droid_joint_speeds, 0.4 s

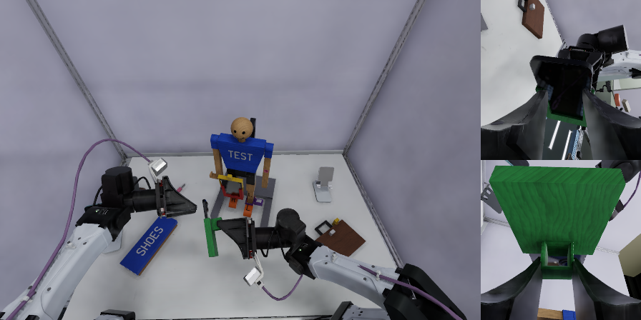R joints 41 76 34 38 -51 -113, 217 30 261, -3 100 -3, -35 2 94, 30. L joints -6 71 57 -14 65 -40, 264 116 294, 28 -94 -19, -34 -28 90, 35. Camera -79 -18 836, 69 -1 -72, -2 -100 0

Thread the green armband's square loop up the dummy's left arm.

[0.59, -0.38, -0.21, -0.55, 1.11, 0.11, 1.00, -0.27, 0.15, 0.42, -1.20, -0.39, 0.77, 0.62]
